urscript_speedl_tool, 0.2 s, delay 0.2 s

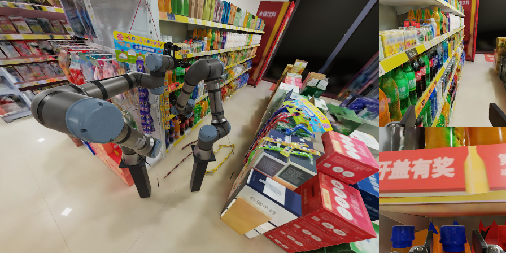R -191 551 1122, -81 -37 45, 49 0 87, 50. L -43 207 913, 38 19 91, 92 0 -39, 88. Camera 1346, 6 63 77, 100 -9 0

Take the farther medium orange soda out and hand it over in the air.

speedl(in_tool([0.000, -0.002, 0.000, 0.00, 0.00, 0.00]), a=5) # right
rq_move(255) # right
speedl(in_tool([0.000, 0.000, 0.000, 0.00, 0.00, 0.00]), a=5) # left
rq_move(0) # left
